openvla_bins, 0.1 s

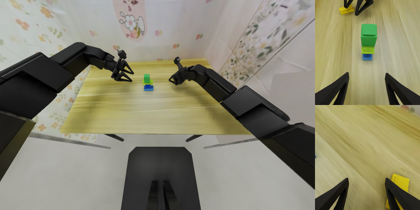R 104 -184 595, -54 -9 83, 68 -63 37, 59. L -153 -165 509, 75 35 56, -1 86 -51, 59. Base. Camera 466, 0 -50 -86

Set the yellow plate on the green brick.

137 123 129 126 139 138 151 125 128 128 128 127 127 152 128 128 128
